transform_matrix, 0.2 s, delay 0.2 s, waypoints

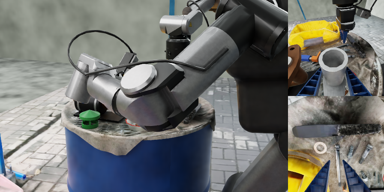R 308 -162 47, -1 0 -100, -8 100 0, 28. L 370 34 110, -6 -93 -37, -99 10 -7, 47. Camera -121 973 430, 42 -86 -29, -90 -44 0
right matrix: -0.997 -0.079 -0.008 0.308 -0.079 0.997 -0.005 -0.162 0.008 -0.004 -1.000 0.047; gripper: 0.028
left matrix: -0.105 -0.993 -0.062 0.370 -0.367 0.096 -0.925 0.034 0.924 -0.075 -0.375 0.110; gripper: 0.047

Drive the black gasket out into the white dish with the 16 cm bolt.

right matrix: -0.994 -0.108 -0.017 0.306 -0.108 0.994 0.000 -0.158 0.017 0.001 -1.000 0.041; gripper: 0.029
left matrix: -0.043 -0.996 -0.078 0.366 -0.371 0.089 -0.924 0.035 0.927 -0.011 -0.374 0.079; gripper: 0.002
